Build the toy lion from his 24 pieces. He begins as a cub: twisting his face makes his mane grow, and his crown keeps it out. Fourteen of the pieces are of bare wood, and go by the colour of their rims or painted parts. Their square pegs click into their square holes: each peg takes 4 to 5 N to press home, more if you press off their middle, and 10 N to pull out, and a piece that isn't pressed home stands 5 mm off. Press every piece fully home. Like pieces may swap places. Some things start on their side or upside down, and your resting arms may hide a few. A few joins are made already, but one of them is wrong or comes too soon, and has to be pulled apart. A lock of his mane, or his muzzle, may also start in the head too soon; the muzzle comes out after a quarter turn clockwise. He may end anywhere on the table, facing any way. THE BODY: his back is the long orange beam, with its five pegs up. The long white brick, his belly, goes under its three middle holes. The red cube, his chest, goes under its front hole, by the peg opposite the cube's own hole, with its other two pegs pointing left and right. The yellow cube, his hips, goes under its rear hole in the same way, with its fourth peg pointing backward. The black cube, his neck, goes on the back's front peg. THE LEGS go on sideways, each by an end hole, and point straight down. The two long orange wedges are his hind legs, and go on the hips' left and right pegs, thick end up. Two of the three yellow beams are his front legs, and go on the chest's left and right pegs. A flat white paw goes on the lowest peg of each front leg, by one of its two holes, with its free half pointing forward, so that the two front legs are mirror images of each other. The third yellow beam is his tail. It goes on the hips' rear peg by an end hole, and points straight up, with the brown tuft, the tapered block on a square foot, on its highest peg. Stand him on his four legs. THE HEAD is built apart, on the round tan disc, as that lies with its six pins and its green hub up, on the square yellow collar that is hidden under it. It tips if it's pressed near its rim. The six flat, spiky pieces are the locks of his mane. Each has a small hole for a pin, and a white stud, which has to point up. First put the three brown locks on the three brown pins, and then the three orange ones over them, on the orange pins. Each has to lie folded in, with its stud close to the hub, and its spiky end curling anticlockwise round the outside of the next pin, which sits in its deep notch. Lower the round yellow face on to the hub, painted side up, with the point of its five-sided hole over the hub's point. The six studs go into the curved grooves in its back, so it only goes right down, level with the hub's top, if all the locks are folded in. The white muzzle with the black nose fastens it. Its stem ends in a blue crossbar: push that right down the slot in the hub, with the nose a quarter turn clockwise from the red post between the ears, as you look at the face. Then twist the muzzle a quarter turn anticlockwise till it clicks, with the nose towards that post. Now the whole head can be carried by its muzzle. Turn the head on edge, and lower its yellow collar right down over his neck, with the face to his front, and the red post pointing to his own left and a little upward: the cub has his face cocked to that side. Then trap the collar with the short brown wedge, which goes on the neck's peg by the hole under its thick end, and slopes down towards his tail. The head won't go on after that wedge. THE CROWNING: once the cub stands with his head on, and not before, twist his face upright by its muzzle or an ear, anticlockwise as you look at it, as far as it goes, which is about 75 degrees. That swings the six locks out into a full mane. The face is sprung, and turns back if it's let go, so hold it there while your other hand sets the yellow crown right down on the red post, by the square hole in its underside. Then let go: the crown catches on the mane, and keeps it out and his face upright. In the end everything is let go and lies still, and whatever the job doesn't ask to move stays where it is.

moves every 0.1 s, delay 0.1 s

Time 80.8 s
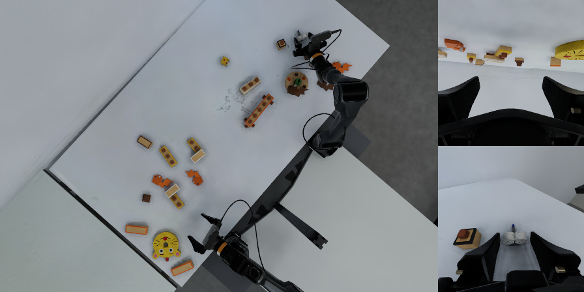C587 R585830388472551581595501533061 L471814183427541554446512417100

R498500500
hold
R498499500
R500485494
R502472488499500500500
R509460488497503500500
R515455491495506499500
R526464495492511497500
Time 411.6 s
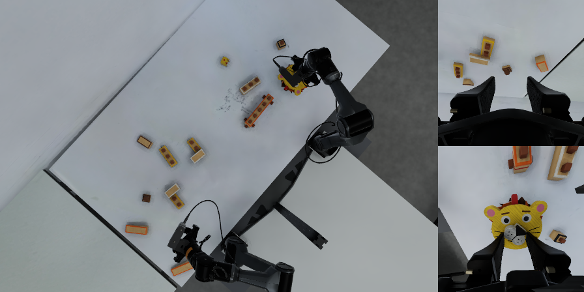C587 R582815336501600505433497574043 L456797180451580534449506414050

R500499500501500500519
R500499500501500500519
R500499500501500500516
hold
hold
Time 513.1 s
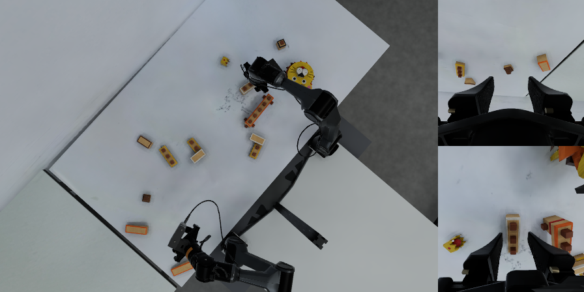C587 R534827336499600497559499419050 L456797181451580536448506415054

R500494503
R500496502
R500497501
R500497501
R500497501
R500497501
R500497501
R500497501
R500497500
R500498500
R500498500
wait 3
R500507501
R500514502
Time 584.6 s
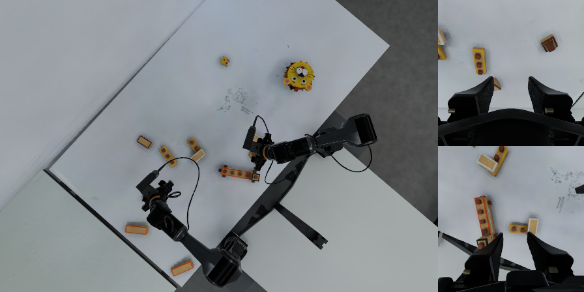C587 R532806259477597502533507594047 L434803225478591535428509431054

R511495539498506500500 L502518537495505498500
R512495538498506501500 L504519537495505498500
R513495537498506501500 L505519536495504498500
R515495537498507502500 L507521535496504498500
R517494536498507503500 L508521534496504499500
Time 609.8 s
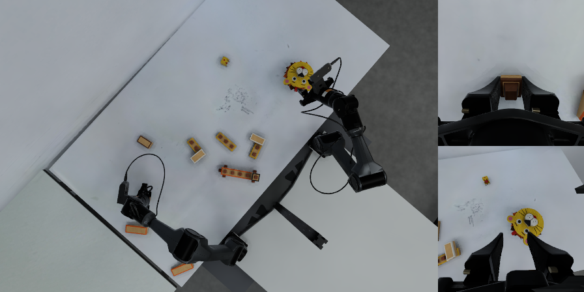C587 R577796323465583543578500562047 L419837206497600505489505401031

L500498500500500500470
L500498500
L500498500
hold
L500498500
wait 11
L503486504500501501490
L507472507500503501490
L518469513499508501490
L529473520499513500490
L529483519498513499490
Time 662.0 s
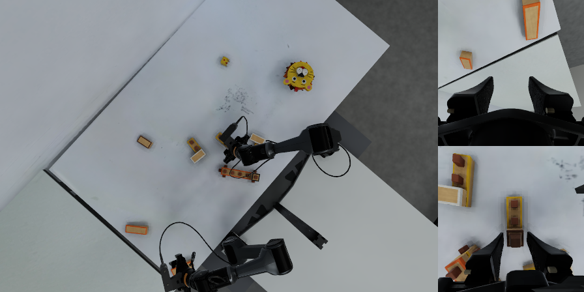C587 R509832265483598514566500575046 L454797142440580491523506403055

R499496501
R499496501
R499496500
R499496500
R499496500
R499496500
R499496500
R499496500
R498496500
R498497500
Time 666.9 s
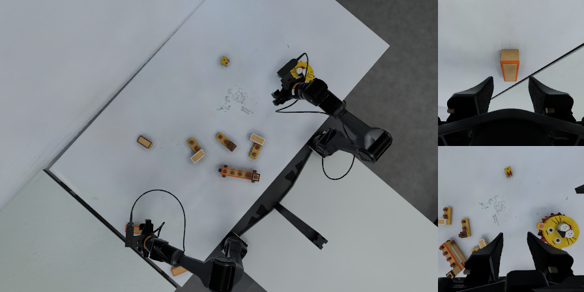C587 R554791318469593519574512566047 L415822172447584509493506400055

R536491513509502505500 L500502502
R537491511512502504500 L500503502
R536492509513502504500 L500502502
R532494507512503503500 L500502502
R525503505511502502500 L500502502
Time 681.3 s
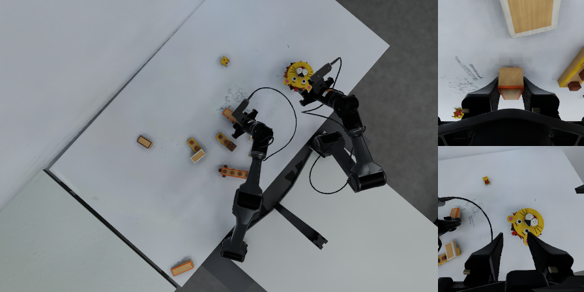C587 R577796323465583543578501562047 L513833293462585537436505423031

L504503502
L505501502
L504499502501503501490
L504498502
L504498502
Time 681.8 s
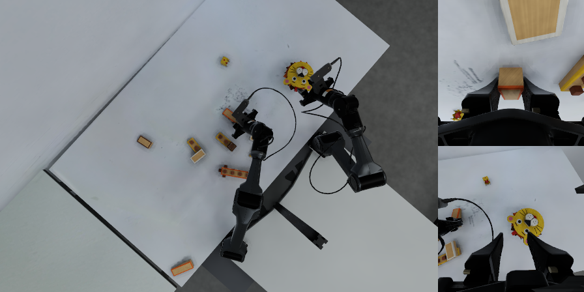C587 R577796323465583543578501562047 L513835293462585537436505423031

L505498502
L505498502
L505498502
L505497502
L505497502
L504497502
L503497501
L502497501
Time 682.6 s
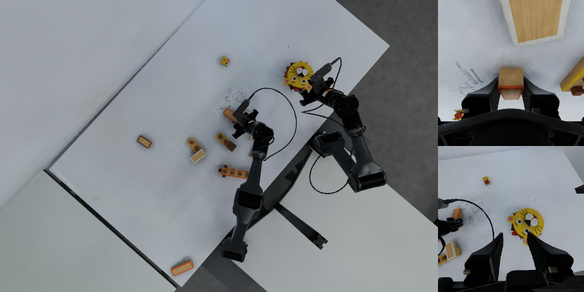C587 R577796323465583543578501562047 L514835293462585537436504424031

L502498501
L502497501
L502497501
L502497501
L502497501
L502497501
L502497501
L502497501
L502497501
L502497501
L502497501
L502497501
L502497501501501500526
L502497501501501500526
L502498500501501500521
L501497500
L500497500
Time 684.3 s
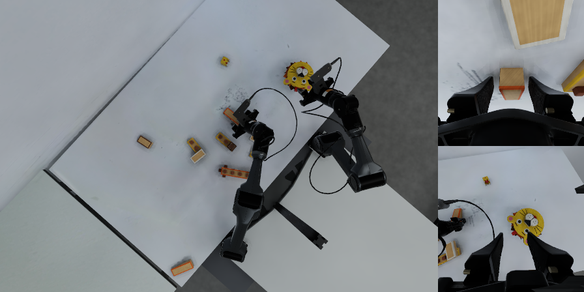C587 R577796323465583543578501562047 L514835294462584538435505424055

L500497500
L500497500
L502482498
L504466496500500499500
L493458493500498499500
L481457490499496498500
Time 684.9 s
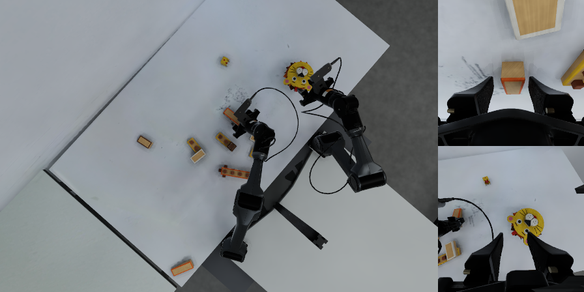C587 R577796323465583543578501562047 L515830294462584539434506425055

L468470487497495498500
L458482486496493498500
L456491486495493499500
L456495484495493498500
L457496482496494498500
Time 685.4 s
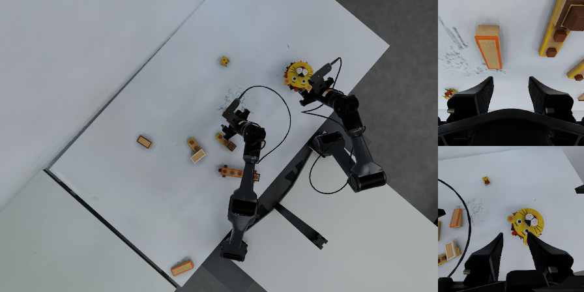C587 R577796323465583543578501562047 L500819290460585534439504421055

L459496481496494498500
L458495480497494498500
L459495480497494497500
L460495480497494497500
L461495479498494497500
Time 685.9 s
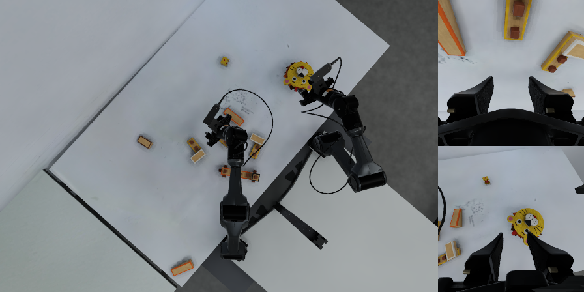C587 R577796323465583543578501562047 L485817282459587527445501416055

L461495478498494497500
L462495477498494497500
L463495476498494497500
L464495474498494497500
L466495473499494497500
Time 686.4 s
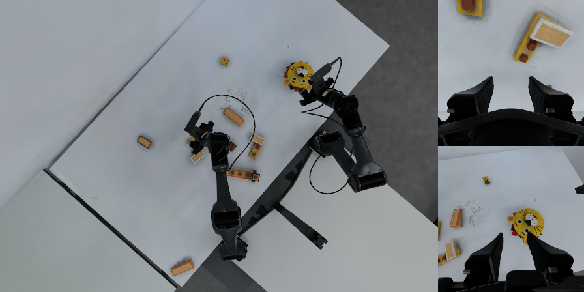C587 R577796323465583543578501562047 L470815273459589521452498412055

L466495471499494497500
L467495470499494497500
L468495470499494497500
L470495469499494497500
L471496468499494497500
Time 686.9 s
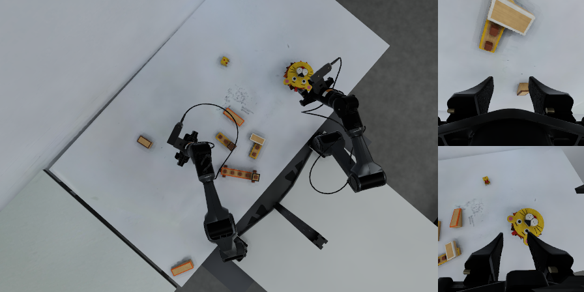C587 R577796323465583543578501562047 L456813260459590515459497409055

L472496467500494496500
L473496465500494496500
L474496464500494497500
L476496464500493497500
L477496463500493497500
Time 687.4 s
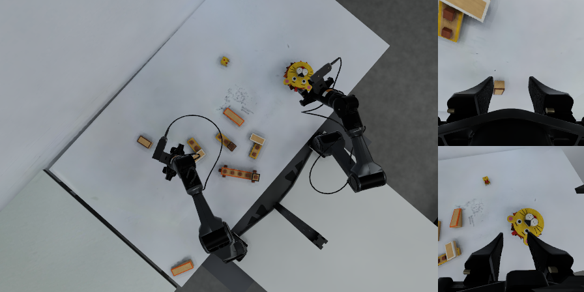C587 R577796323465583543578501562047 L445811246461592510467496406055

L479496462500493497500
L480497462500494497500
L482497461501493497500
L484497460501493496500
L485497460501493497500
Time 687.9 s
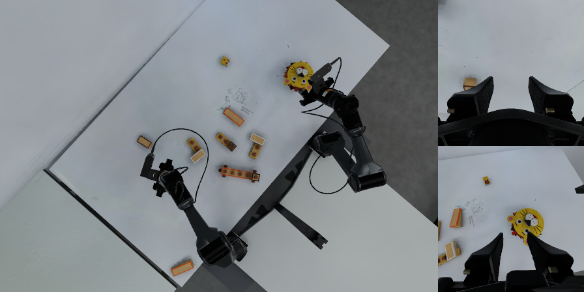C587 R577796323465583543578501562047 L436810230463593505475495403055

L488497459501493497500
L489498458501493497500
L490498458501493497500
L493498458502493497500
L495498457502493497500
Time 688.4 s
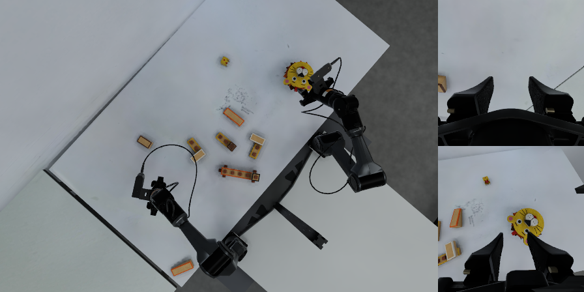C587 R577796323465583543578501562047 L432809212465594501484495401055

L496498458502492497500
L498499458502492497500
L500499458502492498500
L502499458502492498500
L504500458502492498500
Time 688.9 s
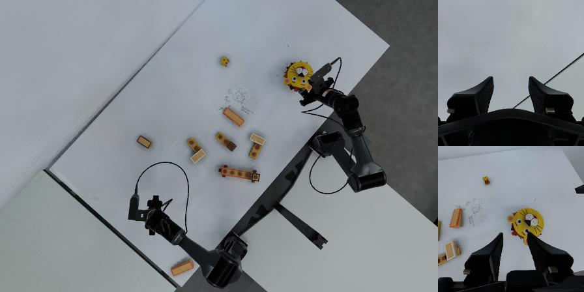C587 R577796323465583543578501562047 L431808193468595498495496400055

L507500458503492498500
L508501458503492498500
L510501459503492498500
L513501460503491499500
L514501461503491499500
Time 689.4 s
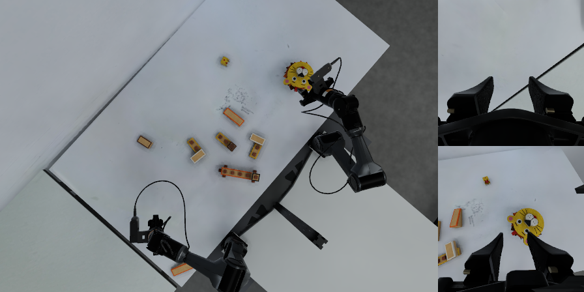C587 R577796323465583543578501562047 L434808175471596496506497400055

L517502462503491499500
L519503463503491499500
L520503464503491500500
L522504466503490500500
L525505467504490500500
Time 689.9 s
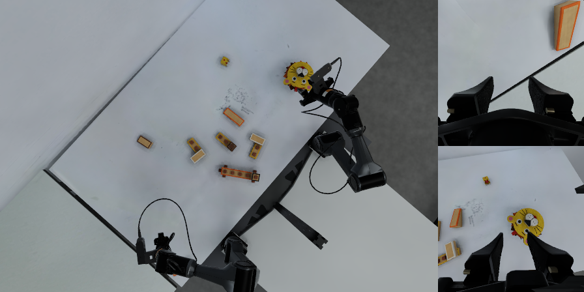C587 R577796323465583543578501562047 L443809158473596493518498402055

L526505468504490500500
L528506471504489501500
L530507473503489502500
L531508475503489502500
L530512479503489502500
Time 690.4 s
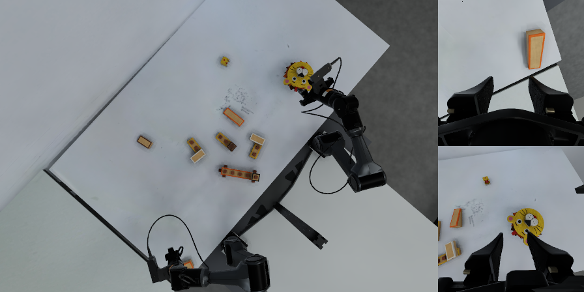C587 R577796323465583543578501562047 L456811145474596492533501406055

L527514483503490502500
L523514487503491502500
L516510491503493502500
L509511495502495502500
L505512498502496502500
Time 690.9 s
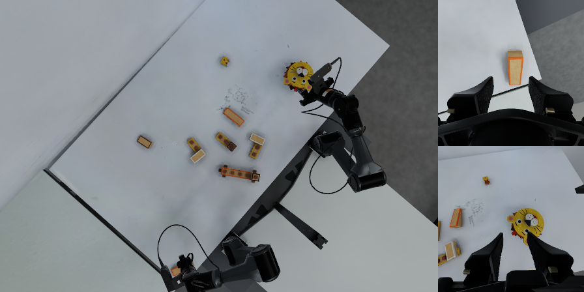C587 R577796323465583543578501562047 L467816138474596491543503410055

L503513499502497502500
L501511499502497502500
L501509500502498502500
L501508500502498501500
L501509500
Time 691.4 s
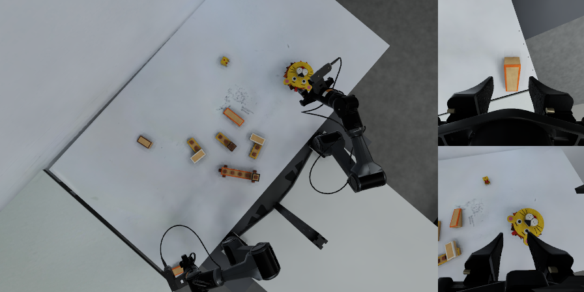C587 R577796323465583543578501562047 L469820137473596490545504411055

L501509500502497501500
L500508500502497501500
L499505501
L499503501
L499503502
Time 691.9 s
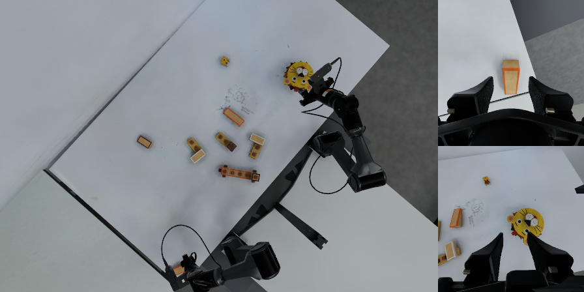C587 R577796323465583543578501562047 L469822137472596490546504411055

L500503502
L500503502
L500503501
L499502501
L499502502
L499502502
L499502502
L500502501
L500502501
L499502502
L499502502
L499502502
L499502501
L500502501
L499502501
L499502502
L499502502
L499502502
L499502501
L499502501
L499502501
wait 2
L499504501
L499507501
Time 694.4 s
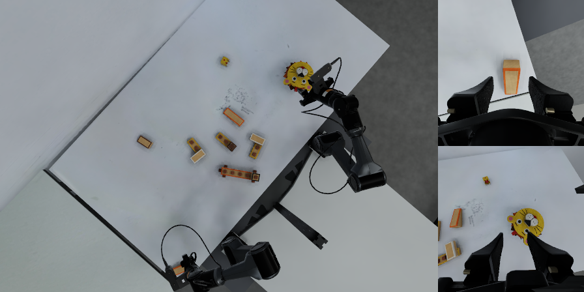C587 R577796323465583543578501562047 L469823137472595490546505411055

L499509500
L499511500
L499511500
L499508500
L499508501
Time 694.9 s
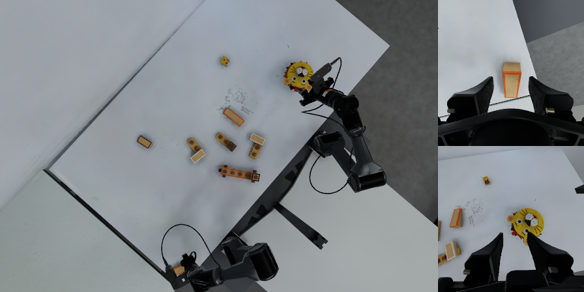C587 R577796323465583543578501562047 L469826137472596491547505412055

L499509501
L498509500
L498510500
L498510501
L499508501
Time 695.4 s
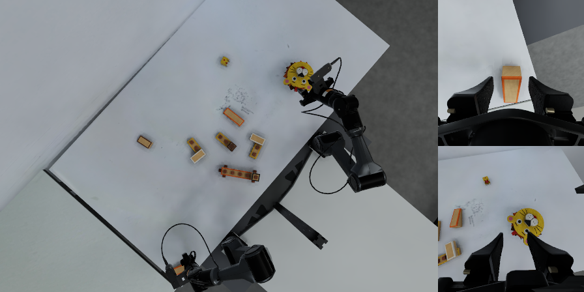C587 R577796323465583543578501562047 L468829136472596491547505412055

L499508501
L499509501
L499508501
L499508501
L498509501
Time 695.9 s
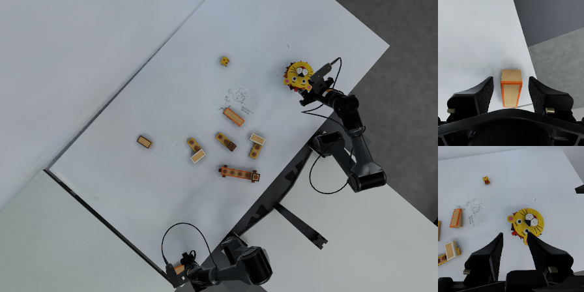C587 R577796323465583543578501562047 L468832136472596491548505412055

L499508501
L499507501
L499507502
L499506502
L500504502
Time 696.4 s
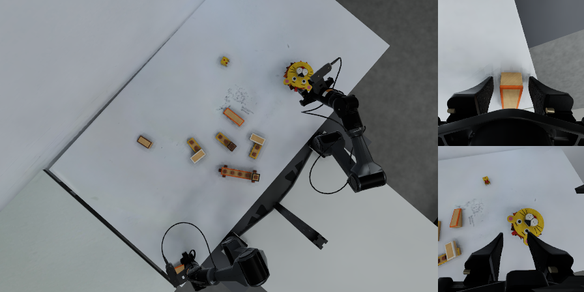C587 R577796323465583543578501562047 L467835136472596491548505412055

L500502502
L500502502
L500502502
L500502502
L500502502
L500502502
L500501502
hold
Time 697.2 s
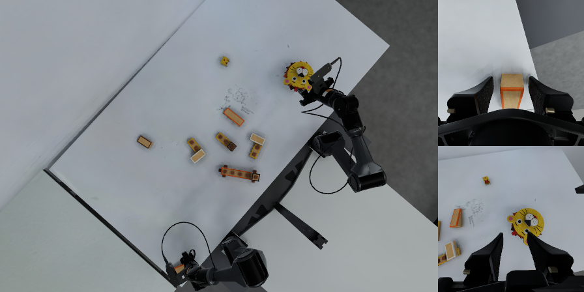C587 R577796323465583543578501562047 L467836136472596491548506412055

hold
hold
L501500501500501500460
L501500501500501500460
L500500500500501500460
L500500500500500500469
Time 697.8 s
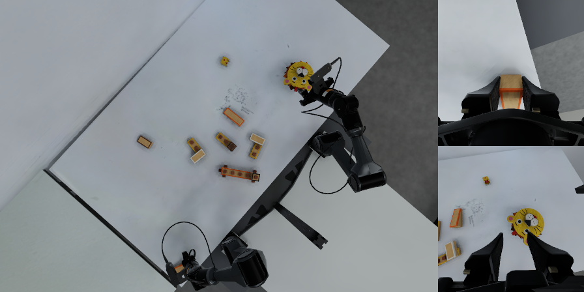C587 R577796323465583543578501562047 L467836136472596491547506412031

L500500500500500500469
L500500500499500500469
hold
hold
hold
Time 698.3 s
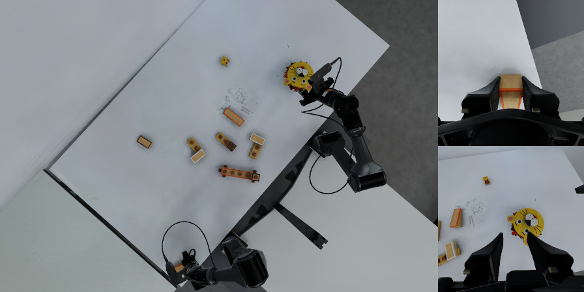C587 R577796323465583543578501562047 L467836136472596491546506412031

hold
R510500505500507499500 L497486501500501501490
R520501509500513499500 L492473504500503501490
R526501511500517499500 L484467513501508502490
R529501512500518498500 L477469521501511502490
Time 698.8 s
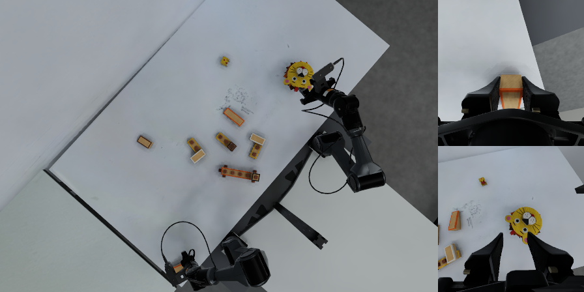C587 R580796325468583544583502556047 L466832138472596492545506411031

R524501509500514499500 L479477521501510502490
R523500507500513499500 L479480525502511502490
R522500507501513499500 L479481529502513502490
R522500506501513499500 L478482532503514502490
R524500506501514499500 L480483535504513502490
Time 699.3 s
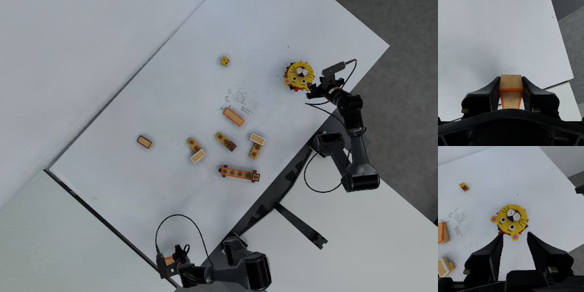C587 R588797329477584549592503538047 L456824147468595499527508404031

R525499505501514498500 L482483538504513502490
R525498505501514498500 L483482540504514502490
R525498504501514499500 L486482541504514501490
R525497504502514499500 L489482542504513501490
R524497503502514499500 L491483543504513501490
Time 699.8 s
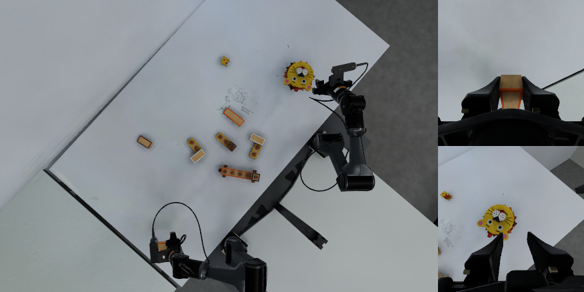C587 R597797331487585552598502520047 L448818163466594510506512401031

R517497502502510498500 L494488529503508500490
R517498501502510499500 L496487529503509500490
R519498501502510499500 L498486534504510500490
R522497501502512499500 L498483541504513501490
R517498501502508498500 L499487530504508500490
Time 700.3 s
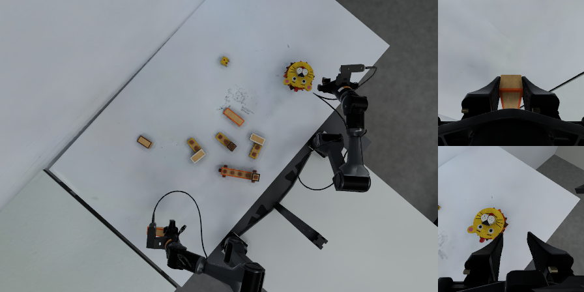C587 R604797333495584554600502504047 L445813178468593518490516402031

R516497500502509498500 L502487530504508500490
R518497499502509498500 L504485534504510500490
R521497499502511499500 L505483541504512500490
R516498499501508499500 L503486530503509500490
R509498500501504498500 L506487530503508500490
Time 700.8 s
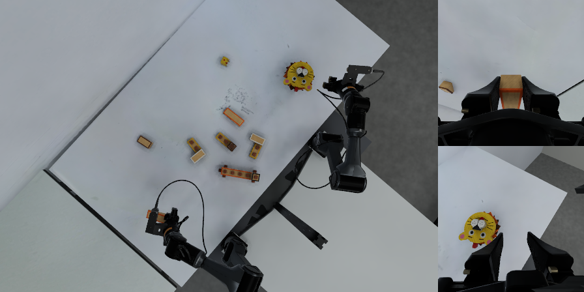C587 R611797333503584554600502492047 L445809192470592527474519405031

R505498500 L510485533504510500490
R504498500 L512483539504512499490
R503498500 L508486528503508499490
R502498500 L511487528503508499490
R502498500 L515486531504510499490
